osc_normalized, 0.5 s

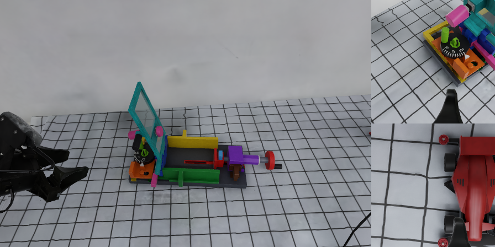R 411 -578 73, 37 5 -93, 11 -99 -1, 47. L 277 273 206, 60 -49 -63, -63 -77 0, 58. Camera 24 39 577, 69 2 -72, -1 -100 -4

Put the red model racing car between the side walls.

[0.074, 0.000, -0.219, 0.007, 0.002, -0.004, 0.05, 0.000, 0.000, 0.000, 0.000, 0.000, 0.000, -0.18]
